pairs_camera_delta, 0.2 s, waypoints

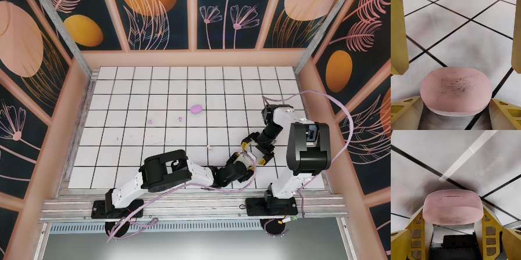R 246 109 968, -33 71 62, 67 64 -38, 79. L 224 143 996, 66 -27 70, 65 67 -36, 57. Camera 953, 0 -48 -88

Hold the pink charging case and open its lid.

R: position x=-7 y=+9 z=+19 rotation rx=+1.3 ry=+0.6 rz=+0.8 grip=-1 | L: rotation rx=-0.3 ry=-0.5 rz=+0.0 grip=-7
